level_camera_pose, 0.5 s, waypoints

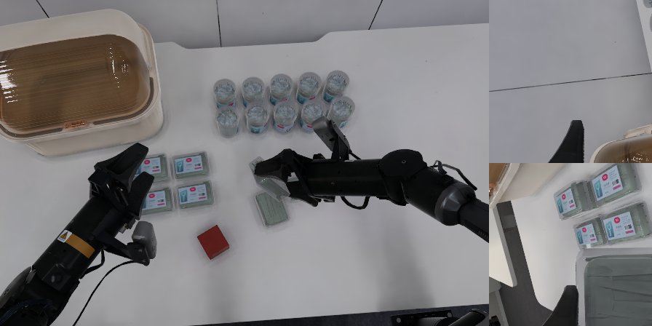R 55 660 212, -80 58 17, 56 81 -17, 80. L -158 557 196, 46 22 86, -10 98 -19, 77. Camera 845, 0 94 34, 100 0 0
R514665303420558517556581483080 L461639299546522586490598481077

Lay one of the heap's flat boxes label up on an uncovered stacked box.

R507646296406533507527586457074 L470641296566519572464593508079
